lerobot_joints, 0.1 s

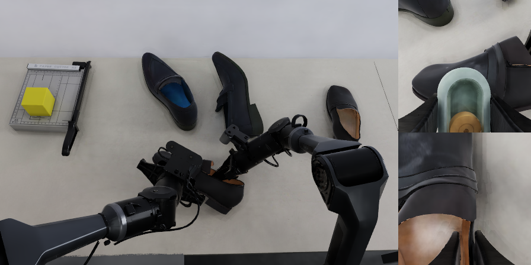R joints 12 119 -60 59 61 -79, 288 -90 40, -22 71 -66, 64 -41 -65, 13. L joints -61 95 -55 48 39 -62, 262 21 133, 58 -12 -80, -49 -84 -22, 42. Camera -11 3 859, 47 -5 -88, -4 -100 4
{"right_j1.pos": 11.8, "right_j2.pos": 119.4, "right_j3.pos": -60.2, "right_j4.pos": 59.2, "right_j5.pos": 61.2, "right_j6.pos": -79.0, "right_grip.pos": 13, "left_j1.pos": -61.0, "left_j2.pos": 94.8, "left_j3.pos": -54.9, "left_j4.pos": 48.0, "left_j5.pos": 39.1, "left_j6.pos": -62.1, "left_grip.pos": 42}

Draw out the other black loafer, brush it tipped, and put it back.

{"right_j1.pos": 11.8, "right_j2.pos": 119.4, "right_j3.pos": -60.2, "right_j4.pos": 59.2, "right_j5.pos": 61.2, "right_j6.pos": -79.0, "right_grip.pos": 0, "left_j1.pos": -65.2, "left_j2.pos": 95.8, "left_j3.pos": -55.9, "left_j4.pos": 50.3, "left_j5.pos": 41.8, "left_j6.pos": -65.3, "left_grip.pos": 0}
